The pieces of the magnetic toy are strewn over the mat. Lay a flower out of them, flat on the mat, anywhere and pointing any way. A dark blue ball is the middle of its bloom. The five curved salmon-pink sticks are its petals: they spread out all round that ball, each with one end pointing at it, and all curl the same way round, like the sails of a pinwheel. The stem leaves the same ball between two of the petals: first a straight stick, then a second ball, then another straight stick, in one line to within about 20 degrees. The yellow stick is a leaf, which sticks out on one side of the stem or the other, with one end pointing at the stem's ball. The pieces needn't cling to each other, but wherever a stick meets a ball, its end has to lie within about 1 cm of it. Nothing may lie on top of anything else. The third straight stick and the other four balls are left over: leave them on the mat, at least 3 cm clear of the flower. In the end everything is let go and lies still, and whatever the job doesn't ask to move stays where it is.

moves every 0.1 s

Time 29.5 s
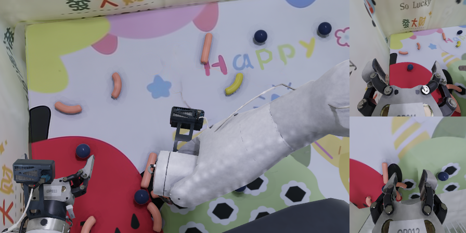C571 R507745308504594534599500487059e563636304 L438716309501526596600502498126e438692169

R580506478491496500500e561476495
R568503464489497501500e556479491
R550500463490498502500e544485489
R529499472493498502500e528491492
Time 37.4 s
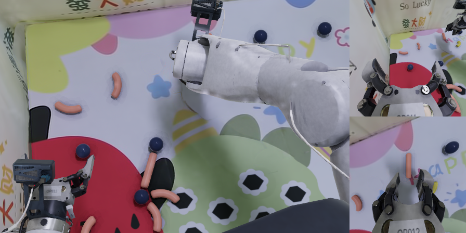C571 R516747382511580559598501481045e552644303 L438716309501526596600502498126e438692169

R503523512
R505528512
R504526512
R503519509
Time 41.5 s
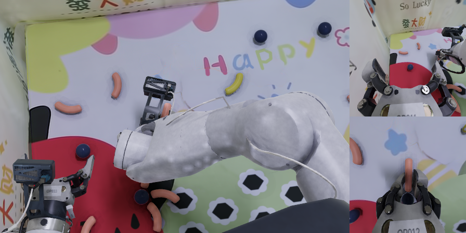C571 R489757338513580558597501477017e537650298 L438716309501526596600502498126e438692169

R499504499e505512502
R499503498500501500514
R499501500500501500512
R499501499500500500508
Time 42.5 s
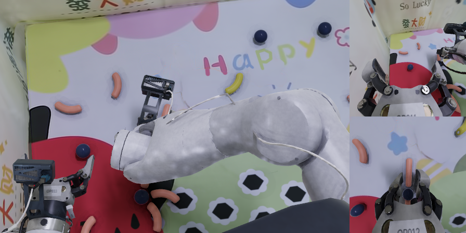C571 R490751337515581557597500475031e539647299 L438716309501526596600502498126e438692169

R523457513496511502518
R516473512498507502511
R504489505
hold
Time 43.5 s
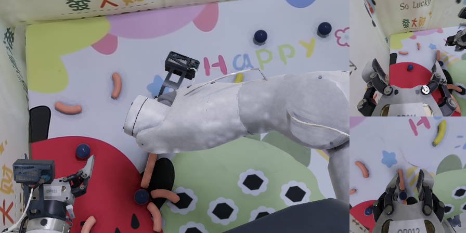C571 R504744345520585548591501459045e551639302 L438716309501526596600502498126e438692169

R591510540493521504500e556496511
R587510530493520504500e553497506
R559507516495514503500e536499502
R526502507499506501500e516499500
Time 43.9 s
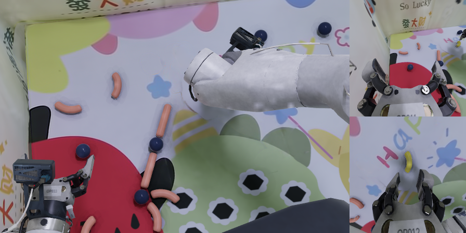C571 R532747356526590535580501439045e568638305 L438716309501526596600502498126e438692169

R505500502
hold
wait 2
R504511505
R507523509
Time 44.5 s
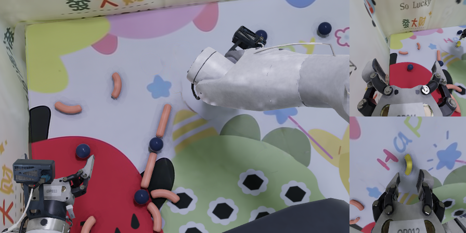C571 R533750358525590536580502440045e568640306 L438716309501526596600502498126e438692169

R510528508
R509527507e488514501
R506519505e486507500
R505512505
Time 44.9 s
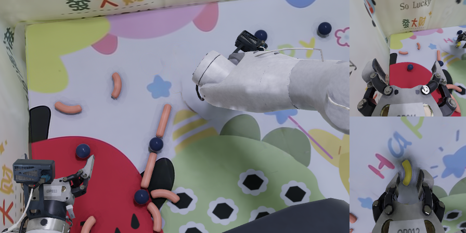C571 R536759361525590535580501439045e565645306 L438716309501526596600502498126e438692169

R503506503500500499463
R501503501500500500463
R500500500500500500476
R500500500500500500492
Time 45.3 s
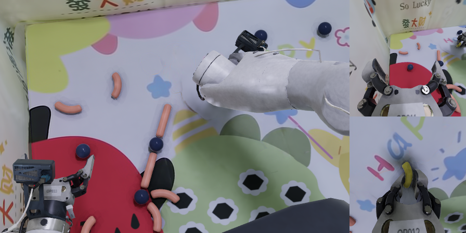C571 R536760361526590536580501439017e565646306 L438716309501526596600502498126e438692169

R500500500499500500492
R500500500499500500492
R500487500
R500474500
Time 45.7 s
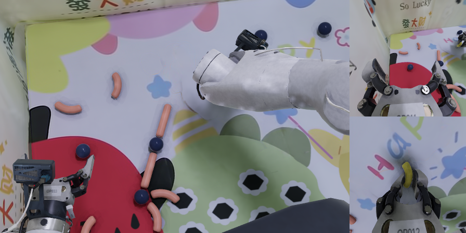C571 R536757361526590535580500439017e565643306 L438716309501526596600502498126e438692169

R492464494501494500490
R484461486501488500490e497456491
R487476488500491501490e494469493
R498490497
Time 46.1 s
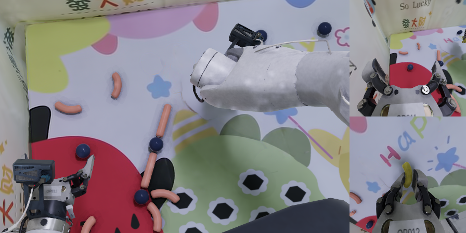C571 R532745357521590538586502448017e565631304 L438716309501526596600502498126e438692169

R503499500
hold
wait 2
R496500496500495500490
R491500491500489500490
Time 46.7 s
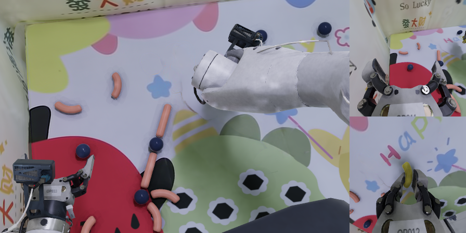C571 R531745356520590540588502453017e565630303 L438716309501526596600502498126e438692169

R487500485499484500490
R486500483499481500490e494486495
R485500482499481500490e493486495
R486500483500480499490
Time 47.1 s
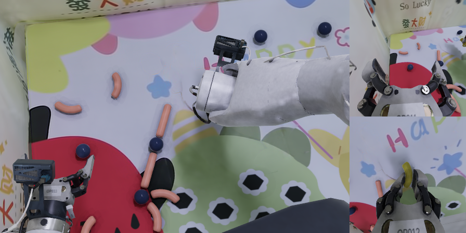C571 R525745350508590543598502479017e564626302 L438716309501526596600502498126e438692169

R486500483500480499490
R486501482500480499490
R485500482500480500490
R485501482499481500490
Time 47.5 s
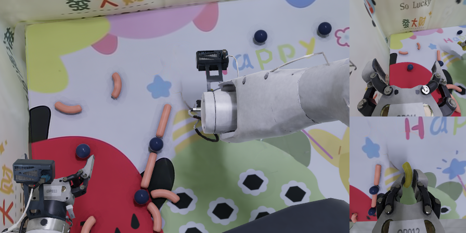C571 R519745343495590544600502508017e563622300 L438716309501526596600502498126e438692169

R486501483499481499490
R486500483500480499490
R486500482500480500490
R486500482499481500490
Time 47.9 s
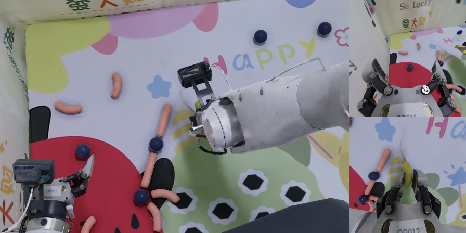C571 R512745336483590540593502537017e561620299 L438716309501526596600502498126e438692169

R486501483500481499490
R486500484500480499490
R486501482499480499490
R487500484500481500490
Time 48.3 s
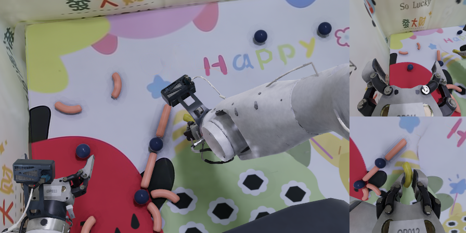C571 R506745330472590534579501562017e558617297 L438716309501526596600502498126e438692169

R486501483500481500490
R487501483500481499490
R487504485500480499490
R488508486500480500490
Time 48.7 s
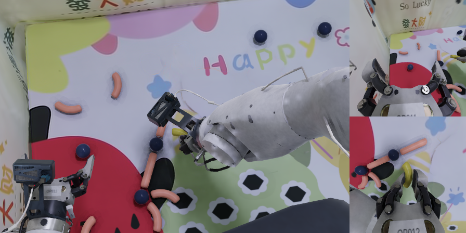C571 R500746323463590524557501582017e554617296 L438716309501526596600502498126e438692169

R492517491500484500490
R495525493500488499490
R496526496500494499490e498524511
R495524498e502525511
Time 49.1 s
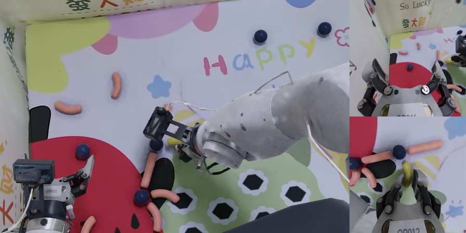C571 R498755320461590519544500590017e551623298 L438716309501526596600502498126e438692169

R495517499
R495512499
R496507500
R498505500
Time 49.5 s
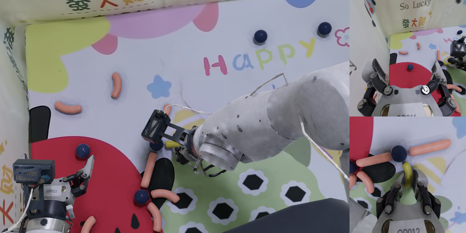C571 R497759320461590519545501589017e551628300 L438716309501526596600502498126e438692169

R499503500500500500514e505505503
R499501500500500500512e506504503
R499500499500500501508
hold
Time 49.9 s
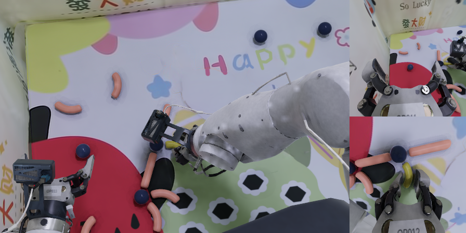C571 R496759320460590519545501590027e552629301 L438716309501526596600502498126e438692169

hold
hold
R500484500
R500467500
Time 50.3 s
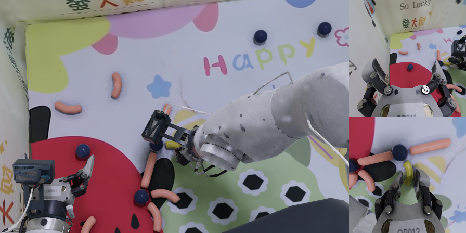C571 R497756320461590518545501589027e553626300 L438716309501526596600502498126e438692169

R498457502501500500532
R498457502501500500532
R498474501500500501520
R498490502500500501505
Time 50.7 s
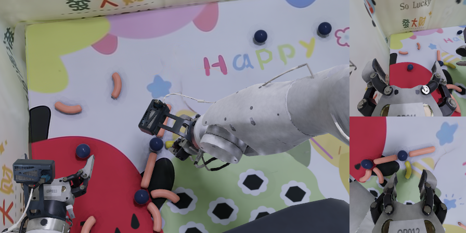C571 R496743320461590519545501589058e557616296 L438716309501526596600502498126e438692169

hold
hold
hold
hold
R504499501500500500515
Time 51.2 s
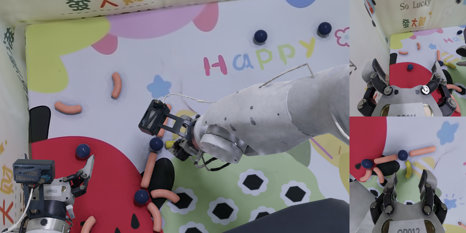C571 R496743320461590518545501589062e557615296 L438716309501526596600502498126e438692169

R510499501500500499515
R525489502499500498510
R537478502
R543473505500501498500
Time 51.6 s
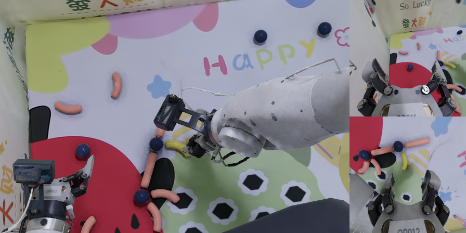C571 R507737321462591517544502590074e564609293 L438716309501526596600502498126e438692169

R543473503500500497500
R542473504500500498500
R542472504499501498500
R543473504
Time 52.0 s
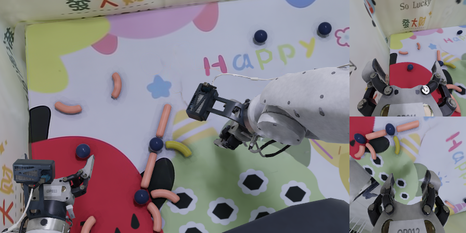C571 R523726322465592515544502590074e575599284 L438716309501526596600502498126e438692169

R542472504500501498500
R543473504
R542472505500501498500
R526483503
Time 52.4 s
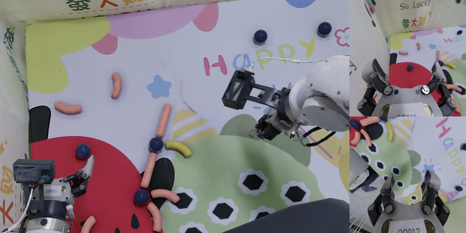C571 R539716324467593515545501589074e584593275 L438716309501526596600502498126e438692169

R508494503
hold
hold
L501501501500500499500e500501501
L505503505500500496500e500505505
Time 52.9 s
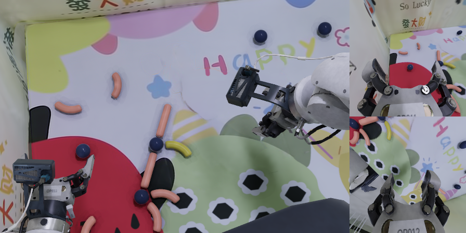C571 R540715324468593515545501589074e585592274 L438716310502526596600500498126e438693170

L510505511501499491500e500510511
L516508518501499487500e501515517
L523511524501500484500e501519524
L530512529500501481500e501522530
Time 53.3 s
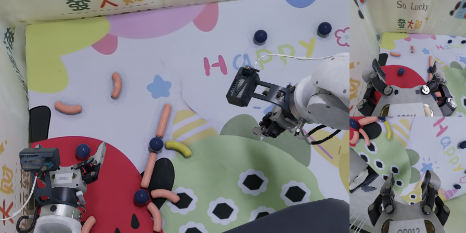C571 R540715324468593515545501589074e585592274 L445719317506524597598480499126e438699178

L538512533499502479500e501523535
L547512537498503477500e501523541
L555513539497504477500e502522547
L563512540495506478500e502520552
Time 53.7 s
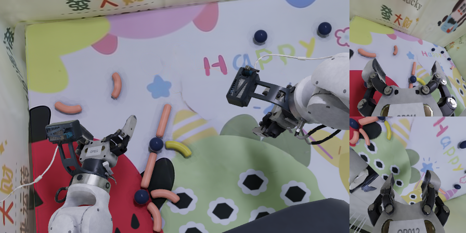C571 R540715324468593515545501589074e585592274 L464725332518524596586448497126e438707195

L571511539493508479500e501516558
L576509537491510481500e501512562
L578510533490511484500e502507564
L577510528488511487500e503501566
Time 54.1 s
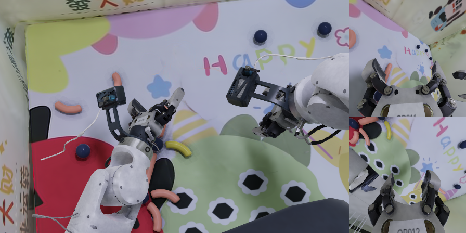C571 R540715324468593515545501589074e585592274 L493730347537530588567426497126e438711219

L574513523487512492500e503494567
L567513520487512497500e503488568
L555516518486510501500e503482566
L542517517487508504500e504476563
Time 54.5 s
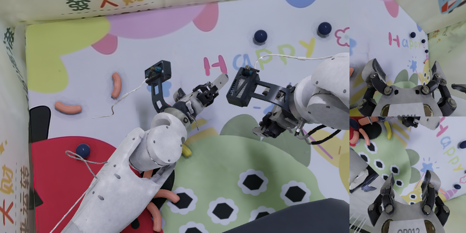C571 R540715324468593515545501589074e585592274 L519737355551544574562421505126e438706245

L527518518488506508500e504471559
L512517521488503511500e505467555
L499513525490501513500e506464549
L487507529492499514500e506462544
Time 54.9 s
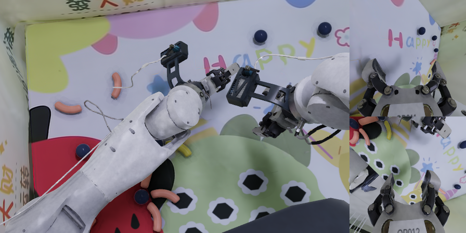C571 R540715324468593515545501589074e585592274 L522744363546564562572432516126e440693266

L477503530493496513500e505461538
L470497532495494513500e505462532
L467491533497494513500e505464527
L467487531498493511500e505467522
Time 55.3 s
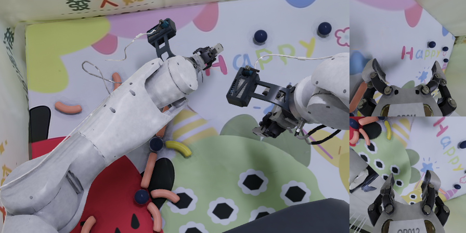C571 R540715324468593515545501589074e585592274 L510743374530575559579446529126e441679278

L469485527499493509500e504472517
L473485523500494507500e503477512
L480487517500496505500e503483508
L488492510500498503500e502490505
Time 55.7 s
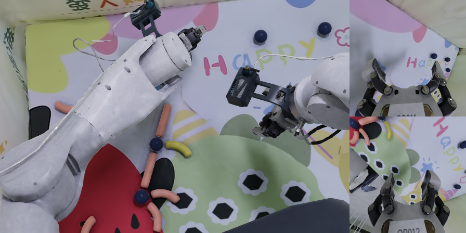C571 R540715324468593515545501589074e585592274 L500738382519578559581453535126e442671283

L496497503e501496502
hold
hold
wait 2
L502500499e501499501
